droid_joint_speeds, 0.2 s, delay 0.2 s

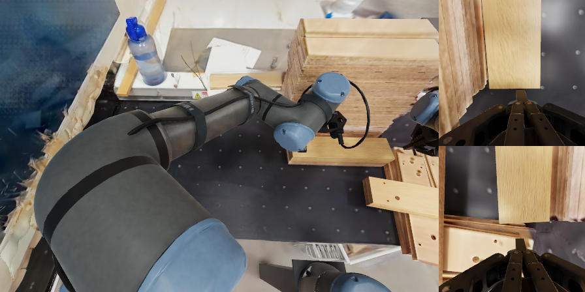R joints -116 -104 -108 -54 96 -117, 448 -643 113, 10 5 -99, 99 0 10, 0. L joints -130 -120 -86 -58 91 50, 448 -241 111, 9 -5 -99, -100 0 -9, 0. Camera 78 4 742, 48 4 -87, 5 -100 -1

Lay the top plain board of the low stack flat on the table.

[0.02, 0.00, 0.01, 0.00, 0.00, 0.02, 1.00, 0.02, 0.01, -0.01, 0.00, -0.01, 0.03, 1.00]
